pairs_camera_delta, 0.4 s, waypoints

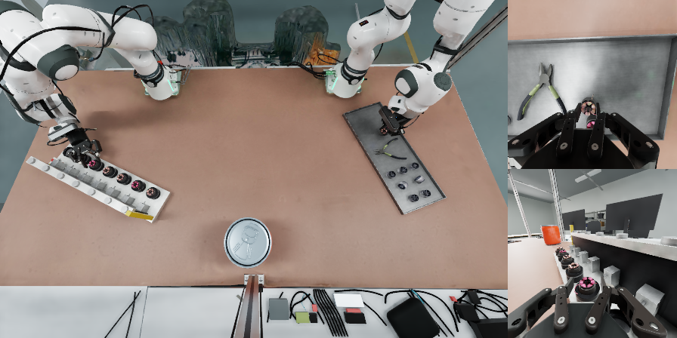R -784 -28 953, 52 85 -6, -85 51 -15, 61. L 684 -199 1030, 2 33 95, -31 -90 32, 36. Camera 943, -2 -33 -94

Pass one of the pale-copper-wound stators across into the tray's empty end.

R: position x=-1 y=-1 z=+0 rotation rx=-0.7 ry=-0.1 rz=+1.0 grip=-1 | L: position x=-1 y=+1 z=+3 rotation rx=-0.4 ry=-0.5 rz=-0.9 grip=-36
